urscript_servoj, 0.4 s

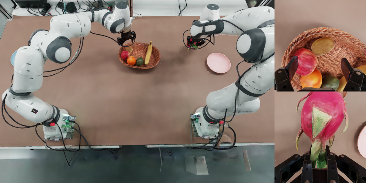R joints -6 9 10 -130 -5 139 24, 532 -485 137, -2 -3 -100, -25 -97 3, 27. L joints -31 45 -15 -76 11 124 -74, 565 31 125, 1 -4 -100, 47 -88 4, 80. Camera -233 -20 1101, 37 -2 -93, -2 -100 1
servoj([-0.0985, 0.1654, 0.1711, -2.2611, -0.0863, 2.4245, 0.4179]) # right
rq_move(173) # right
servoj([-0.5352, 0.7906, -0.2639, -1.3329, 0.1879, 2.1572, -1.2847]) # left
rq_move(15) # left

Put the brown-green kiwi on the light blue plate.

servoj([-0.1008, 0.1954, 0.1812, -2.2176, -0.0601, 2.4311, 0.3850]) # right
rq_move(255) # right
servoj([-0.5593, 0.8222, -0.2460, -1.2896, 0.2092, 2.1602, -1.3089]) # left
rq_move(16) # left
